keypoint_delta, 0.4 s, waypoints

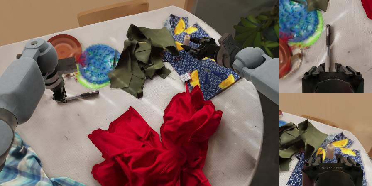R 173 1210 695, -58 57 58, 71 0 70, 37. L -258 1206 474, 6 100 1, 23 0 -97, 29. Camera 1236, 0 93 38, 100 0 0

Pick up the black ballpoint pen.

R500500500497500497503500503 L495512503498499505499499496
